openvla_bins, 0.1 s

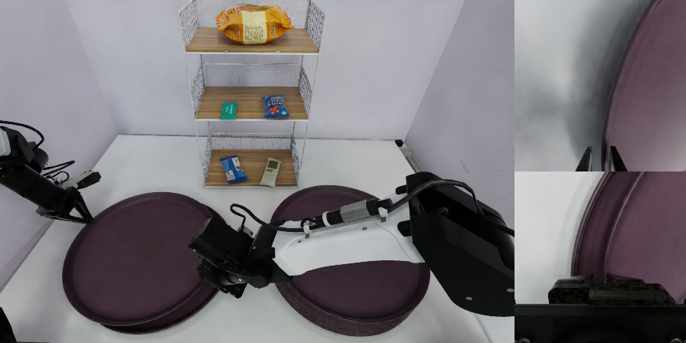R -100 229 587, -47 40 79, -78 -61 -16, 15. L -436 122 665, 47 65 60, 84 -14 -52, 14. Camera 589, 1 -75 -66

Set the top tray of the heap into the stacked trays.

128 128 128 128 128 128 37 128 128 128 128 128 128 39
